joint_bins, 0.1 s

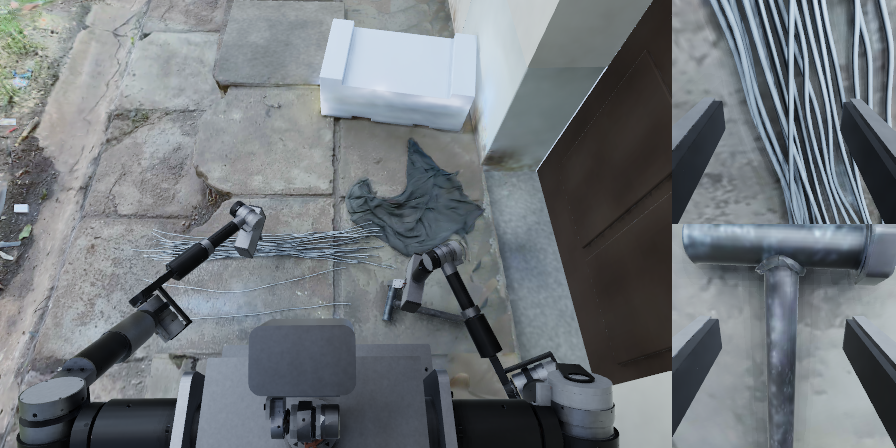R joints 117 -76 -115 -84 28 99 -52, 412 -238 119, 2 9 -100, 97 -23 0, 46. L joints -125 -88 142 -50 -27 69 -114, 619 257 63, 9 -2 -100, 97 -23 9, 44. Camera -27 -42 1412, 47 2 -88, 0 -100 -2

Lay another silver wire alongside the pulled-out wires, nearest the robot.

128 128 128 128 128 128 128 145 127 126 128 134 128 124 130 40
